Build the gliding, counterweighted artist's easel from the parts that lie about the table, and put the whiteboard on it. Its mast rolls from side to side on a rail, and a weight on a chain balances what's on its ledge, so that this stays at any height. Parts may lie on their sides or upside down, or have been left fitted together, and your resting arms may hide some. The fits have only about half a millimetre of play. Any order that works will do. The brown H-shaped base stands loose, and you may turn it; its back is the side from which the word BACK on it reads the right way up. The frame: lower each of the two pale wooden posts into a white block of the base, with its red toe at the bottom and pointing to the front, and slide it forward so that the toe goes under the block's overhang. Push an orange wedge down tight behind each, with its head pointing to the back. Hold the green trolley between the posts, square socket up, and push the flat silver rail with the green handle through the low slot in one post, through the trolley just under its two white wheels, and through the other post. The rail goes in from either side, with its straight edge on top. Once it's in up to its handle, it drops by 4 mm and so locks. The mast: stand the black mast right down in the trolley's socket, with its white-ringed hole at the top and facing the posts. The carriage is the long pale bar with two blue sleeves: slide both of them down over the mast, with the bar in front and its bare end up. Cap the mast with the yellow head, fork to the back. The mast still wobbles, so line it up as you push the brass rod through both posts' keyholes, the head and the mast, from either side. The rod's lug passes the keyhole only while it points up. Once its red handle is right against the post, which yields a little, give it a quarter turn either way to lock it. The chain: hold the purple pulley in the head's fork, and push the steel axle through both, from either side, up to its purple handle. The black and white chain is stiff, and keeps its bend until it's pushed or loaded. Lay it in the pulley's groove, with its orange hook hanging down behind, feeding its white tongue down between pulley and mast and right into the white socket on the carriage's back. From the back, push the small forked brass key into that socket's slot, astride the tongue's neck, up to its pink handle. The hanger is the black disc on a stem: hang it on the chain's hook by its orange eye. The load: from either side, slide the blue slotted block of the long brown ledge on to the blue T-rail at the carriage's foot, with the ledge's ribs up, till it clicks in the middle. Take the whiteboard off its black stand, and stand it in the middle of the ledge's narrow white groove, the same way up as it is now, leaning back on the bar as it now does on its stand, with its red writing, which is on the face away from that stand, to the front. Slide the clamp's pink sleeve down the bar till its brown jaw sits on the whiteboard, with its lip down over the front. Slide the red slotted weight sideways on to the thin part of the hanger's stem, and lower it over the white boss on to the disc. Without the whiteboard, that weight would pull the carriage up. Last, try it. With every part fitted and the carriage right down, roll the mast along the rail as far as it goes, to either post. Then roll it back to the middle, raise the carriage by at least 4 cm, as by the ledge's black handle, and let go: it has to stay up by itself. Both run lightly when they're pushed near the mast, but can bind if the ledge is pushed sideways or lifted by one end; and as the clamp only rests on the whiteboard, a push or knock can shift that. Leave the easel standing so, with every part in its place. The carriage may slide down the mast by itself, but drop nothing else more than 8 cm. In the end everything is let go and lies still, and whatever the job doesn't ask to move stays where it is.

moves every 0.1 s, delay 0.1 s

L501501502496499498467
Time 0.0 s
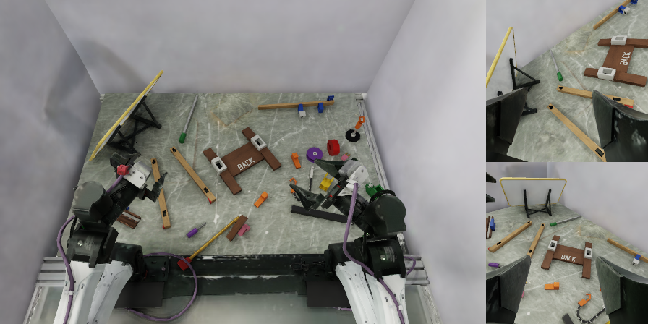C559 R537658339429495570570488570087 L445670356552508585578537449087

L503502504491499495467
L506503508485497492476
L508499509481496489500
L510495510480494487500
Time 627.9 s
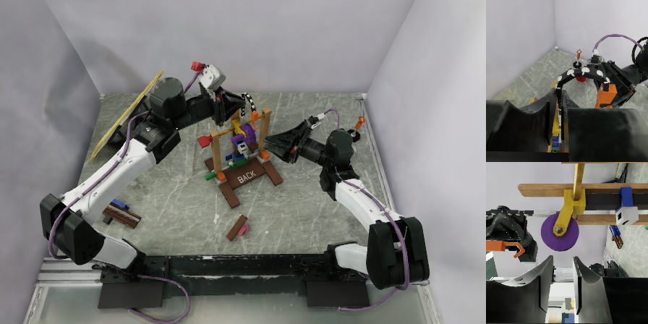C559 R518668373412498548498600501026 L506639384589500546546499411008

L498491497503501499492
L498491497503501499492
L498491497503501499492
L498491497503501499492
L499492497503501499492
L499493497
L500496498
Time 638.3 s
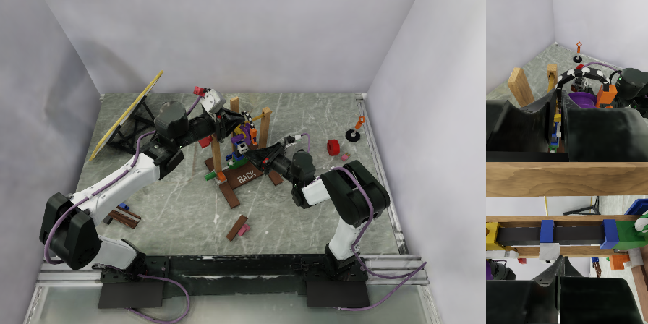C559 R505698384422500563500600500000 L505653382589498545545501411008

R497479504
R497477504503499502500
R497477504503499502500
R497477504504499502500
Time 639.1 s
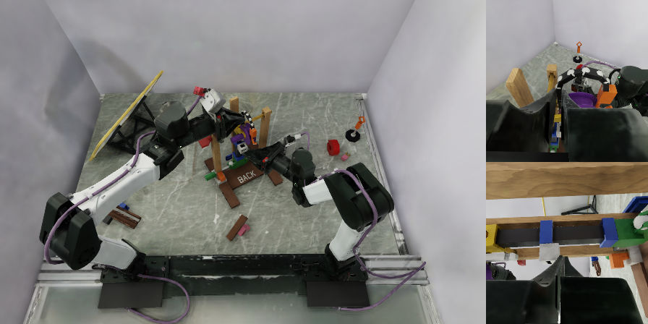C559 R504698384422503563501600497000 L505653382589498545545501411008

R497477503505499503500
R497477503505499503500
R497477503505499503500
R497477503505499503500
R497477503505499503500
R498477503505500503500
R498481502505500503500
R499488501503500502500
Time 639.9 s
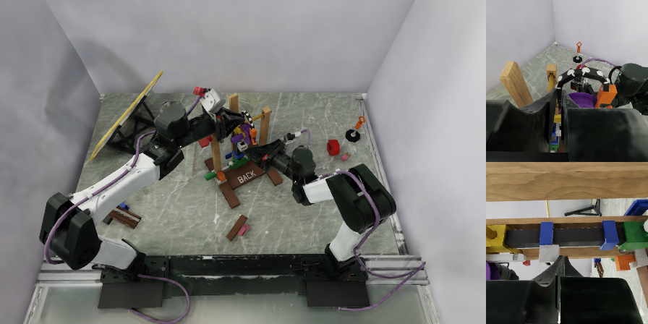C559 R504694385422499563500600501000 L505653382589498545545501411008

R499495500
R499496501
R499496501
R499496501
R499496500
R499496501
R499496500
R499496501
R499497500
R499497500
R499497500
R499497500
R499495500
R499494500
R499493500
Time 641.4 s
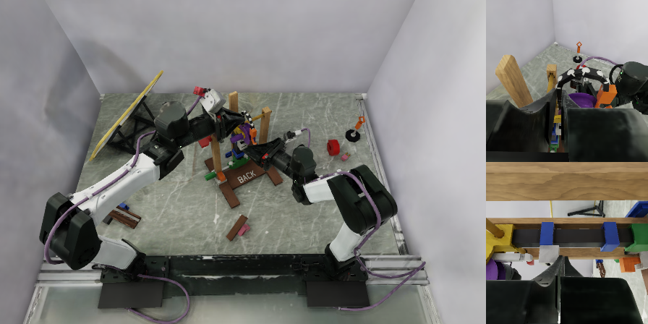C559 R504693385422499563499600501000 L505653382589498545545501411008

R500492500
R500493500
R501494500
R501496501499499500500
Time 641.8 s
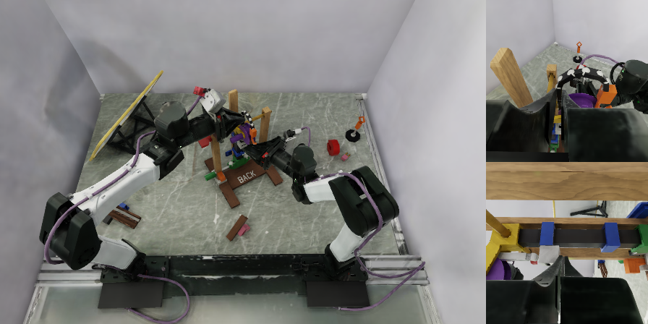C559 R504691385422497563499600503000 L505653382589498545545501411008

R501496500
R501496501
R501496500
R501496500
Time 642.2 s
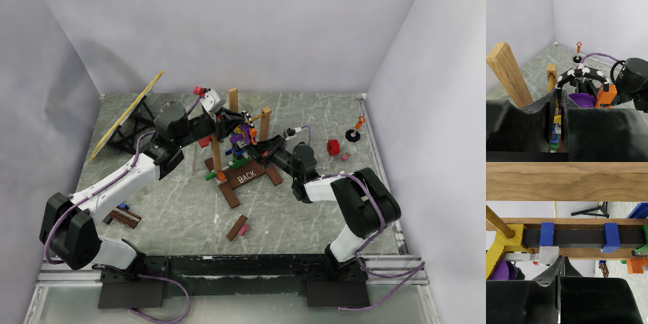C559 R503690385422498563499600502000 L505653382589498545545501411008

R501495500
R501493500
R501492501
R501492501
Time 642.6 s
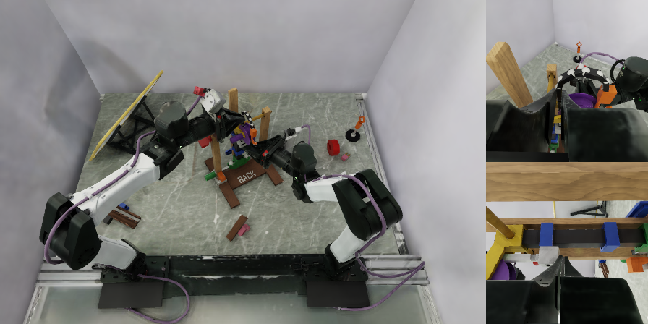C559 R503690385422500563500600500000 L505653382589498545545501411008

R501492501
R502492501
R502493500
R501493500
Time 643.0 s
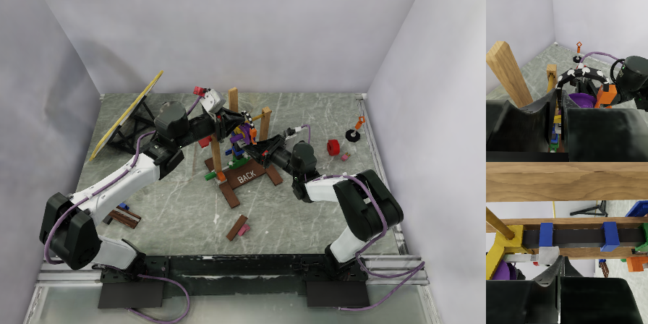C559 R503689385422500563500600500000 L505653382589498545545501411008

R501493500
R501493500
R501493501
R501493501
R501493500
R502493500
R502493501
R502493500
R501493500
R501493500
R501493500
R501493500
R501493500
R501494501
R501494501
R501494500
R501494500
R501494500
R501494500
R501494500
R501494500
R501493500
R501492500
R501491500
R501491500
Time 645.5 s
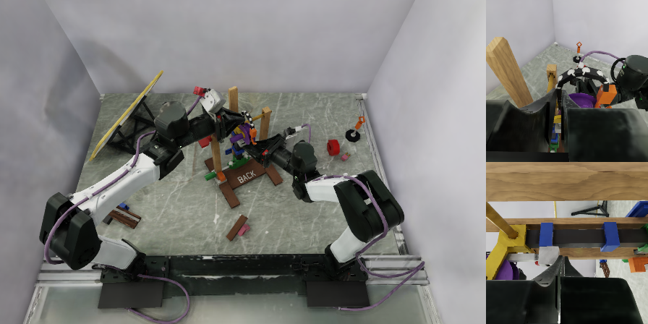C559 R503687385422498563499600502000 L505653382589498545545501411008

R501495499
R501498499
R501499499
R501499500
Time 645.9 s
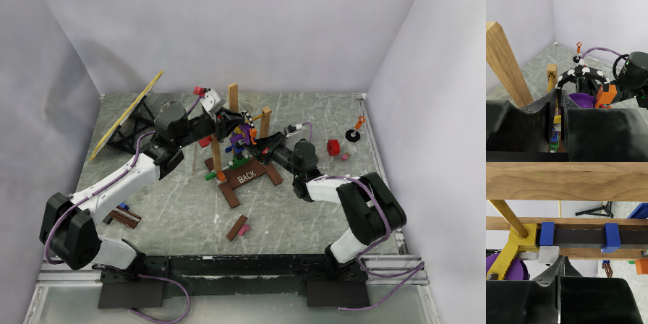C559 R503685385422497562499600503000 L505653382589498545545501411008

hold
hold
hold
hold
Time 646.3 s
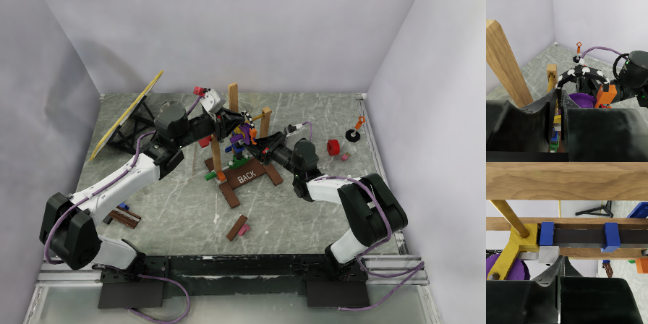C559 R503685385422498562499600502000 L505653382589498545545501411008

L500500500500499500514
L500500500500499500507
L500500500500500500506
hold
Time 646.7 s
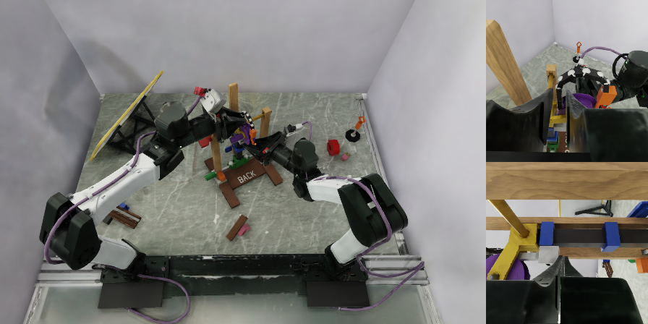C559 R503685385422498562499600502000 L506653382589498545545501411015

L496500499
L494500498
L491500497
L488500496
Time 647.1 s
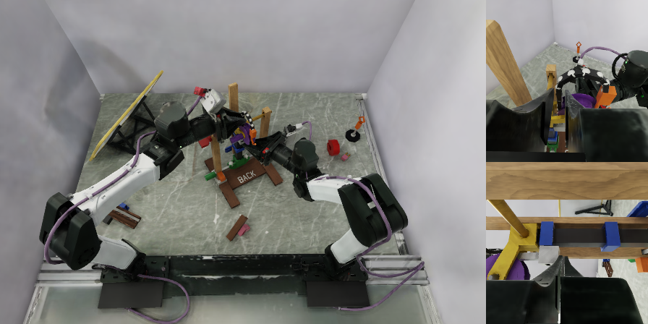C559 R503685385421498562499600502000 L505652381589497545545502411015

L486502494
L484507493
L482512492497499502500
L483514492497500503500
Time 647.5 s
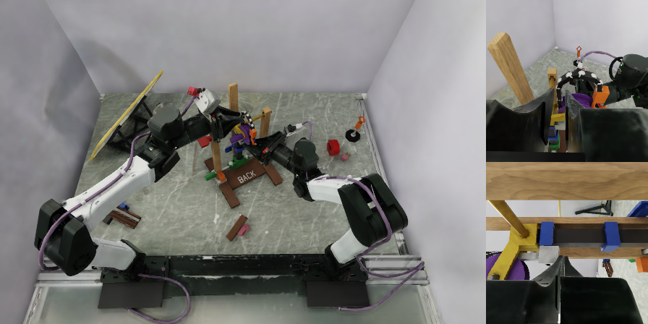C559 R503685385421498562499600502000 L502649380589494545546503411015

L485515493496500503500
L487515494496500503500
L488517495496500503500
L489518495496500503500
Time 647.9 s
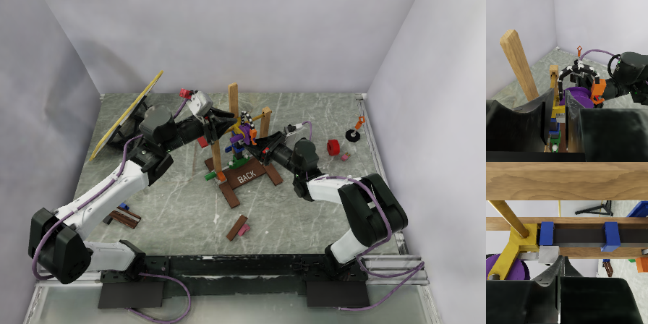C559 R503685385421498562499600502000 L499648378589494546546504411015

L488518495496500503500
L489517495496500503500
L491516496496501503500
L494516498496501502500
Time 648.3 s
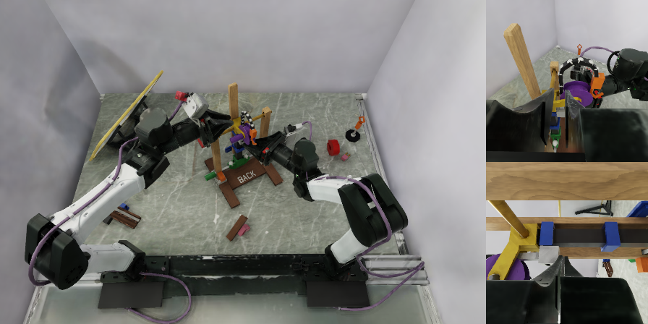C559 R503685385421498562499600502000 L496648376589494546546504411015

L496517499496501503500
L496518500496500503500
L497517500496500503500
L496517500496500502500
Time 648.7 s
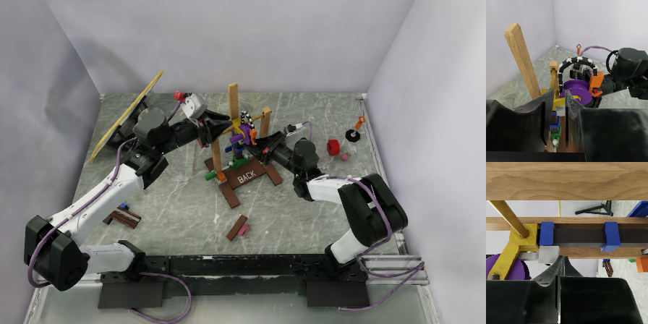C559 R503685385421498562499600502000 L496648376589494545545504411015

L496517500496500502500
L496517500496500502500
L497515500496500502500
L497514500497500502500
L497512500497500502500
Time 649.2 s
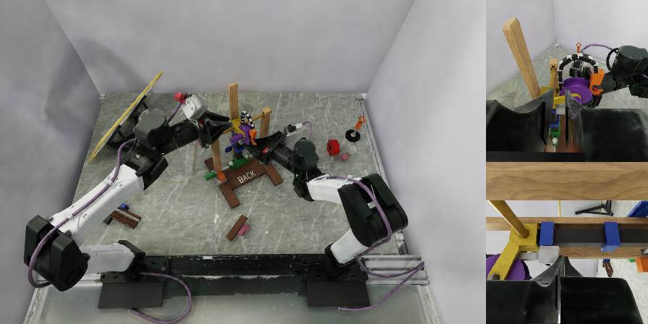C559 R503685385421498562499600502000 L496650376589495545545503411015

L498511500497500502500
L497510500497500502500
L497510500497500502500
L497510500
L498509500
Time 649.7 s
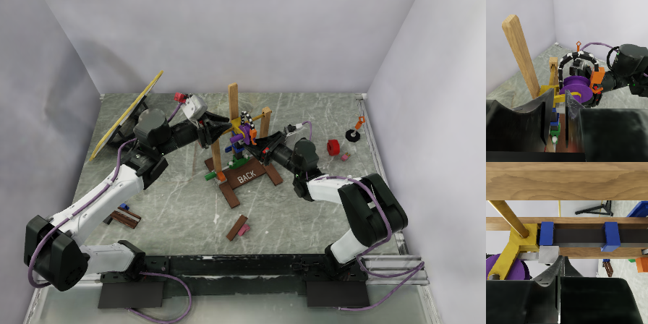C559 R503685385421498562499600502000 L496650376589496545545503411015

L498509500
L498509500
L498509500
L498509500
L498509500
L499507500
L499504500
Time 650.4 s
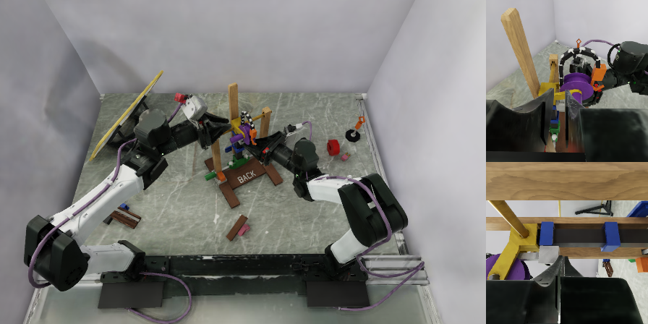C559 R503685385421498562499600502000 L496652376589498545545501411015

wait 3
R500502500
R500504500500501500500
R500506500
R500508500
R500510500
R500512500
R500514500
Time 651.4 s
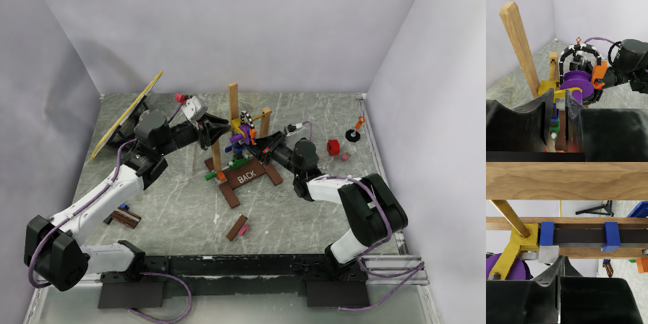C559 R503684384421497562498600503000 L495653376589498545545501411015

R500517500
R501519501
R501521501498502499500
R501523501497502498500
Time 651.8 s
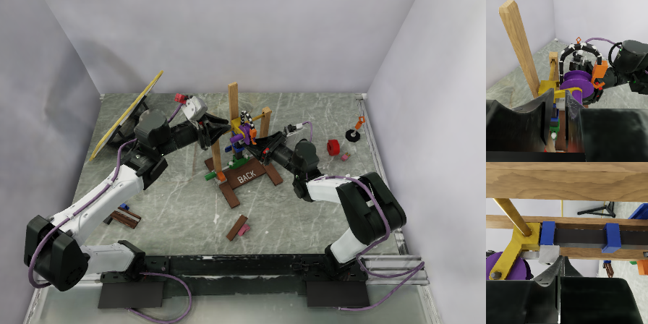C559 R503684384422495562497600505000 L495653376589498545545501411015

R501525501496502498500
R500523501496501498500
R500522500496501498500
R500521500496501498500
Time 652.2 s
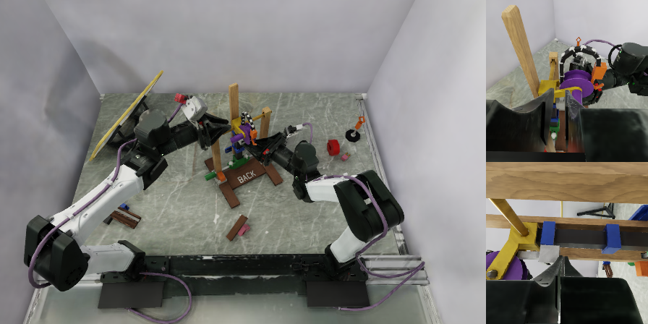C559 R504686385422494562497600506000 L495653376589498545545501411015

R500520500496501498500
R500520500496501498500
R500520500496501498500
R500520500495501498500
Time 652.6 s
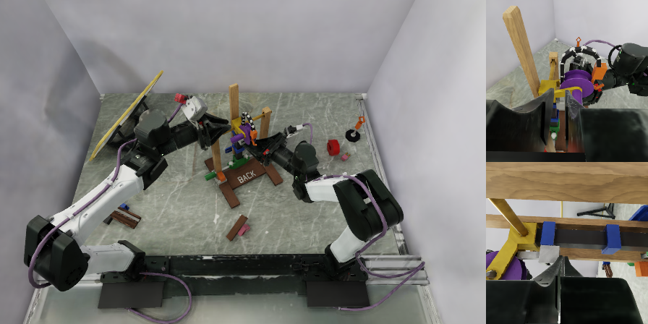C559 R504686385422494562497600506000 L495653376589498545545501411015

R500520500495501498500
R500520500495501498500
R500520500495501498500
R500520500495501498500
R500520500495501498500
R499518500496501498500
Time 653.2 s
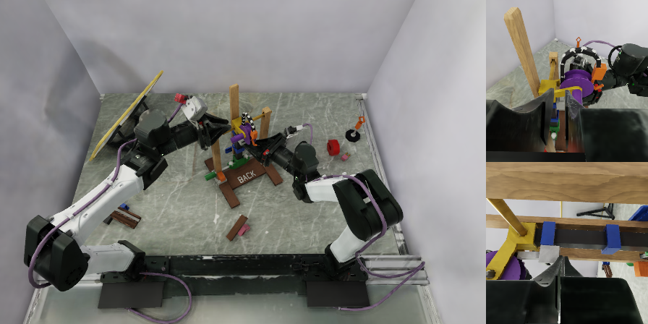C559 R504688385422495563497600504000 L495653376589498545545501411015

R499512500497500498500
R499504499
hold
hold
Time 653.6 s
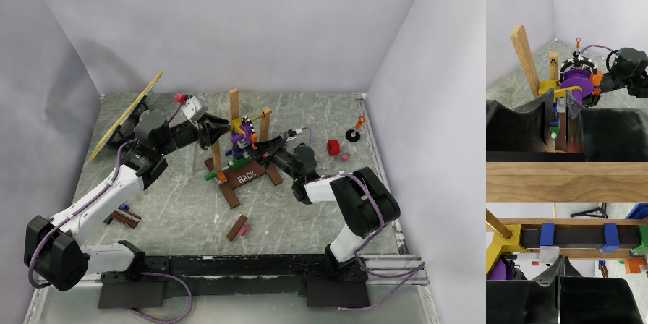C559 R504691385423498564499600502000 L495653376589498545545501411015

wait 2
R499502499
R499504499
R499507500
R500509500
R500510500
R500509499
R499507499
